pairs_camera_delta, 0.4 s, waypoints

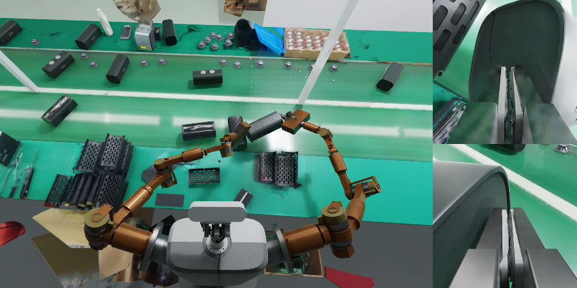R 394 -174 1452, -63 -39 67, 71 -63 30, 0. L 174 -62 1413, 48 -14 87, 49 -78 -39, 1. Camera 1410, -1 -46 -89

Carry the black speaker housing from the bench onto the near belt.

R: position x=+14 y=+0 z=+13 rotation rx=-0.3 ry=-0.7 rz=-1.6 grip=+1 | L: position x=+23 y=+1 z=+9 rotation rx=+0.1 ry=+0.2 rz=-1.0 grip=+1
